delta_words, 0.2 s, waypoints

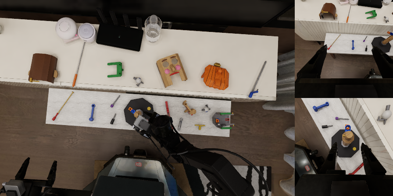R -25 780 -49, -59 70 41, 56 -1 83, 46. L -385 668 -196, 5 45 89, 100 -5 -4, 97. Camera 870, -1 100 5, 100 1 0

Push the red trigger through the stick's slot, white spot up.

R left 7 down 14 away 4 tipnear 1 close 1 L right 1 up 2 away 1
